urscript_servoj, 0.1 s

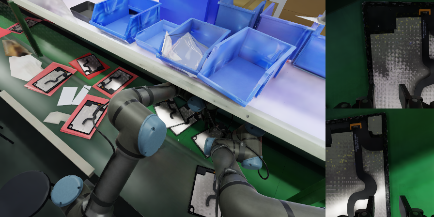R joints -64 -120 -100 -39 100 52, 635 -100 37, 10 21 -97, -43 -87 -24, 37. L joints -97 -134 -72 -70 79 19, 694 26 31, -10 -20 -97, -43 -87 23, 36. Camera 51 -115 975, 50 37 -78, 59 -80 0
servoj([-1.1227, -2.1016, -1.7436, -0.6824, 1.7447, 0.9163]) # right
rq_move(148) # right
servoj([-1.7008, -2.3333, -1.2480, -1.2234, 1.3760, 0.3355]) # left
rq_move(151) # left

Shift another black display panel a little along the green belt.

servoj([-1.1266, -2.1212, -1.7102, -0.7033, 1.7516, 0.8924]) # right
rq_move(150) # right
servoj([-1.6951, -2.3416, -1.2358, -1.2272, 1.3742, 0.3216]) # left
